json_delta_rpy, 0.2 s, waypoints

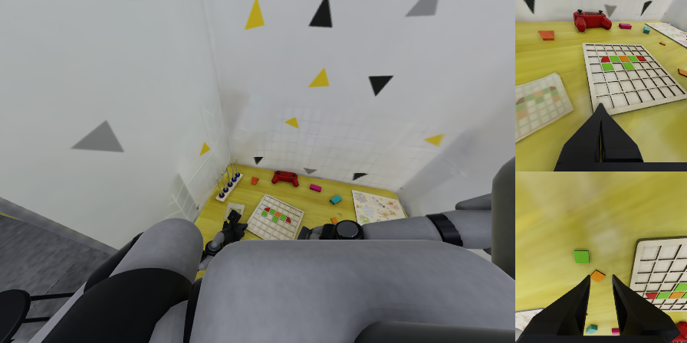R 241 -138 42, 3 -5 -100, 56 83 -2, 34. L 339 115 21, 59 -64 -49, -67 -73 14, 0. Base. Camera 63 61 664, 69 0 -72, 0 -100 0

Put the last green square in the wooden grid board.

{"right": {"position": {"x": -8.8, "y": -11.4, "z": 0.1}, "rotation": {"roll": 0.8, "pitch": 0.2, "yaw": -0.8}, "grip": 0.40}, "left": {"position": {"x": -2.1, "y": -0.7, "z": -0.8}, "rotation": {"roll": 0.2, "pitch": 0.6, "yaw": -0.4}}}
